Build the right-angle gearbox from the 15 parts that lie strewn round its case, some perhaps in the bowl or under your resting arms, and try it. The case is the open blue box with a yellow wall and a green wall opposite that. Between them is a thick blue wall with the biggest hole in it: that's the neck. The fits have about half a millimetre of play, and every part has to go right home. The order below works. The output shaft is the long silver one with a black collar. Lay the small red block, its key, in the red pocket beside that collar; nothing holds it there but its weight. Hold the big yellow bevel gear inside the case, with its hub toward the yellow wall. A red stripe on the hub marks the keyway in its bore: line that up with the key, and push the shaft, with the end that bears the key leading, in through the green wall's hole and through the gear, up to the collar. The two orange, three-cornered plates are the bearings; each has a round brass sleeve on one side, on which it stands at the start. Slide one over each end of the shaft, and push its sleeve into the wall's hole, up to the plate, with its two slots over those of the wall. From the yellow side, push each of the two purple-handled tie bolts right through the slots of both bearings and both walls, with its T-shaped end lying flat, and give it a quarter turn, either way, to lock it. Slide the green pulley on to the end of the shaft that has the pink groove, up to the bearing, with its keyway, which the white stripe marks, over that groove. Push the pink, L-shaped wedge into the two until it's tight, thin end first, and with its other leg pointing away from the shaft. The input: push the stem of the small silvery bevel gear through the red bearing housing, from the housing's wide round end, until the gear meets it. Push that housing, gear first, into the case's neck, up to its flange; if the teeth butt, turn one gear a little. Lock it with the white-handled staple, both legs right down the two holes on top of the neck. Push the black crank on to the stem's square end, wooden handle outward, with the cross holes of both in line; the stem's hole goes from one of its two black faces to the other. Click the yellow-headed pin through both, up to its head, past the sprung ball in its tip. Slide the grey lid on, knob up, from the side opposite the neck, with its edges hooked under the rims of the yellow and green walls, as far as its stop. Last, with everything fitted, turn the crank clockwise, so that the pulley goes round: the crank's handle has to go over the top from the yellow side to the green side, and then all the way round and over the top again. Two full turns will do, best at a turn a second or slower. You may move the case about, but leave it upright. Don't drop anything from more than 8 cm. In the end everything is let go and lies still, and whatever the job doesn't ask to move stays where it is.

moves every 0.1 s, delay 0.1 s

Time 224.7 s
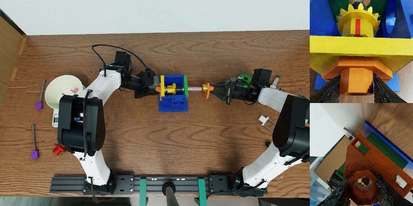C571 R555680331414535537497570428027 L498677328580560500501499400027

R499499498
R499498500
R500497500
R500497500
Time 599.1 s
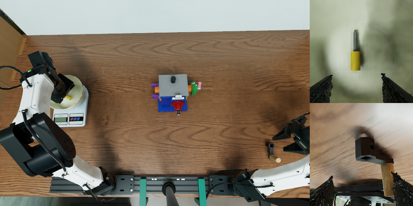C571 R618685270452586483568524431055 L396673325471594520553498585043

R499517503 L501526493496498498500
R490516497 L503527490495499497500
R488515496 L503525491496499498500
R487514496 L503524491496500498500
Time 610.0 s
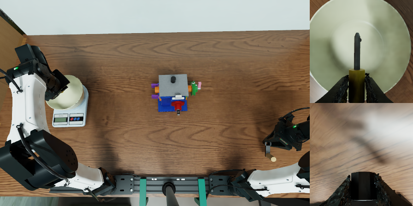C571 R603686273472596492581519445024 L404657320477593527577500564013

R433491508517483474490 L560513483495550498490
R436492507517486473490 L560518483496550499490
R440494507517488472490 L560521484498550499490
R443494507518492471490 L560527485498550499490
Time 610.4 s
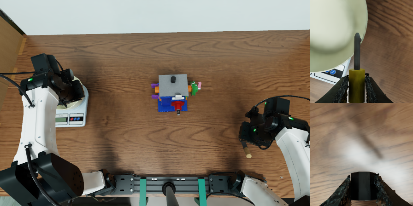C571 R577682278498599511597504478024 L422660314492595531598502521013

R447494509520494470490 L559532484498550498490
R451492512524497469490 L559539483498550498490
R453489517527497469490 L559544481498550498490
R451484524531496470490 L558550480498548498490
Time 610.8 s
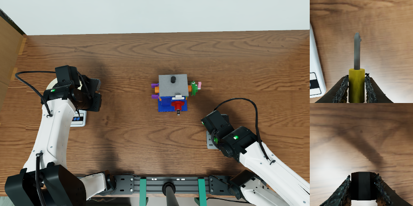C571 R554683277523593528597475502024 L439671310507595529596502471013

R444476532535493472490 L555553480498546498490
R440474532536490474490 L543546482497536498490
R436473531536486475490 L533540483496527498490
R440476531533486479490 L520529487496517498490
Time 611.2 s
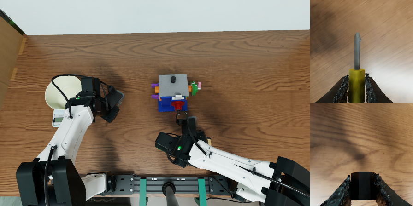C571 R536679282541575552585448508024 L451683307517595525580502440013

R445480532530486482490 L514520489496511498490
R466486530522491489490 L510514492497506498490
R482491526516494494490 L509512492497504497490
R492492520511497498490 L509512491496503497490
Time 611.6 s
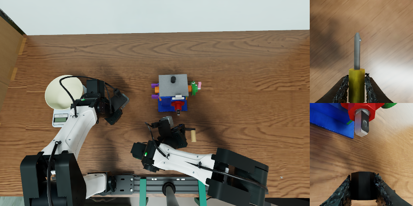C571 R521677288544554571573432506024 L453686306518595524574503432013

R494494516508498498490 L508512492496503497490
R497495513506499497490 L508512492496503498490
R497496512505499498490 L508512492496503498490
R497496511505499499490 L508511492496502498490
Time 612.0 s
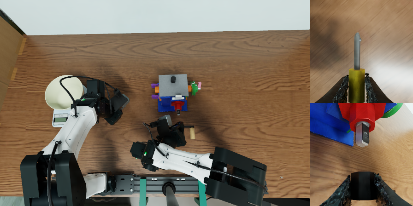C571 R520676290543551574572431505024 L454686306519595523573502432013

R497496511505499499490 L508511492496502498490
R498495511505500499490 L507511492496502498490
R498495510505500499490 L507511492496502498490
R498495510505500499490 L507511492496502498490
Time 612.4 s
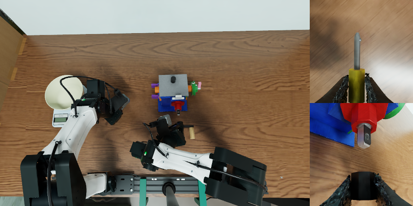C571 R520676290543551574572431506024 L454686306519595523573502432013

R498495510505500499490 L507511492496502498490
R498495510505500499490 L507511492496502498490
R498495510505500499490 L506510493497502498490
R498495510505500499490 L504506496
R498497508505500499490 L503503499
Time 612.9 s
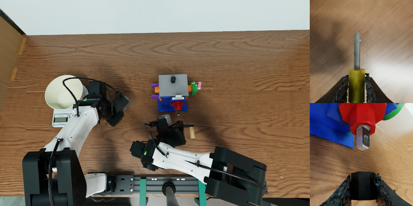C571 R520676291543550575572431505024 L455688304520596520572499431013

R498498505503500499490 L502501500
R499499503 L502502499
R499499502 L502502499
L502502499
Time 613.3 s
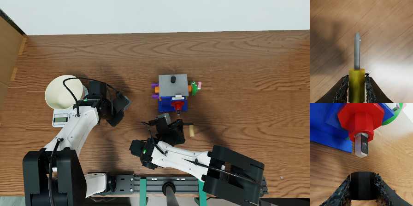C571 R520675293544548576571430503024 L455688304521596520572499430013

L501501499
hold
R499500505 L501507499
R499500507500499499490 L501512499
R499500507 L501514498
R499500505 L501512498
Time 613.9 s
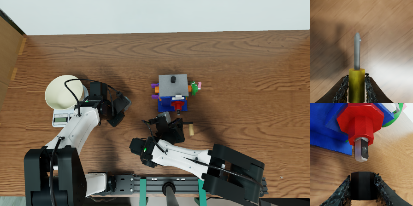C571 R520675294544547577571430503024 L455691304521596521572499430013

R499500504 L501510499
R499500504500499498490 L501510499
R499500504 L501510498
R499500503 L501507498
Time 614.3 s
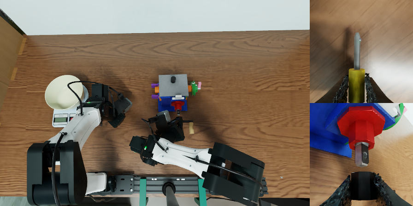C571 R519675295544547577570429503024 L455694304521596521571499430013

R499500503 L501505498
R499500503 L501504499
R499500502 L500504499
L500505499
